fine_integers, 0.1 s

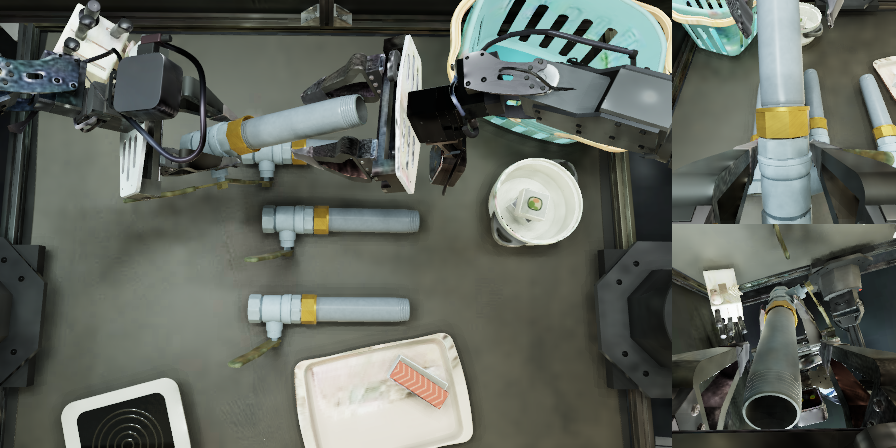R 190 16 233, -2 89 -46, -97 10 24, 58. L 191 102 180, -1 -80 -60, -100 1 1, 38. Camera 15 -5 734, 15 -2 -99, 1 -100 2
19004,1566,23344,-13820,17803,11083,5797,19128,10237,18028,16584,-16695,8177,3798

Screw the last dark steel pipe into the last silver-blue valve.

19265,1510,23004,-17258,12927,8289,5926,19125,10334,17830,16633,-16700,8153,0
